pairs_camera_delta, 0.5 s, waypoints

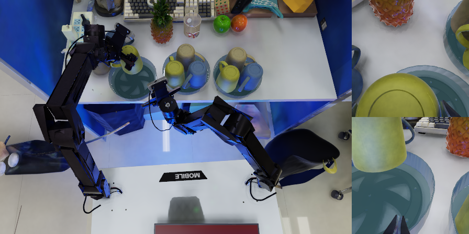R -92 -133 965, -46 -75 47, 88 -44 16, 0. L -185 -250 909, 42 -25 87, 79 58 -21, 76. Camera 925, 0 -32 -95

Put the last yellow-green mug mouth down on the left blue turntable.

R: position x=+1 y=+5 z=+7 rotation rx=-1.2 ry=+1.4 rz=-1.0 | L: position x=+2 y=+6 z=+34 rotation rx=-0.3 ry=+0.0 rz=-0.1 grip=-11
